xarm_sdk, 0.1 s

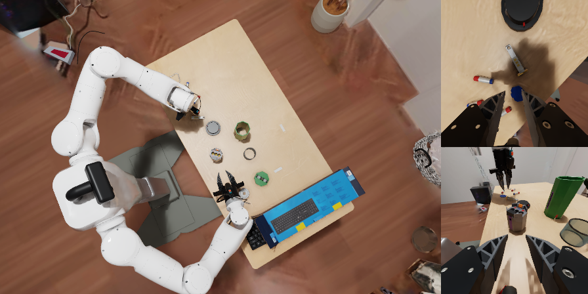R 423 -119 69, 7 86 -51, 100 -9 0, 36. L 397 253 60, 2 10 -99, -80 -59 -8, 29. Camera 388 -162 1407, 6 12 -99, 90 -43 0
right.set_servo_cartesian([422.7, -119.3, 68.9, -179.8, -59.5, 84.9])
right.set_gripper_position(366)
left.set_servo_cartesian([397.3, 253.4, 60.1, -175.5, 3.9, -53.3])
left.set_gripper_position(294)

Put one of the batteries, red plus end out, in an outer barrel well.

right.set_servo_cartesian([422.7, -119.1, 69.0, -179.7, -59.6, 84.7])
right.set_gripper_position(353)
left.set_servo_cartesian([389.0, 264.9, 62.4, -175.3, 7.0, -62.7])
left.set_gripper_position(300)
